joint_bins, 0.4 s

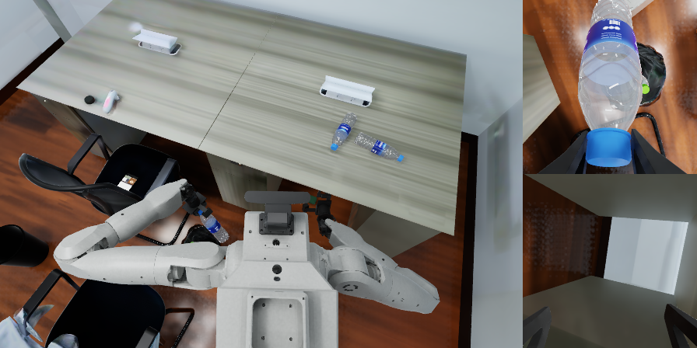R joints 18 -56 30 125 45 -45 5, 439 -247 -183, 92 0 -39, 39 1 92, 89. L joints 50 92 -77 -128 -6 -1 69, 315 356 -126, -13 -14 -98, -80 60 2, 34. Camera -151 24 1142, 47 3 -88, 3 -100 -2

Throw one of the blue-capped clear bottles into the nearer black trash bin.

128 128 128 128 128 128 128 253 120 126 120 134 92 138 123 0
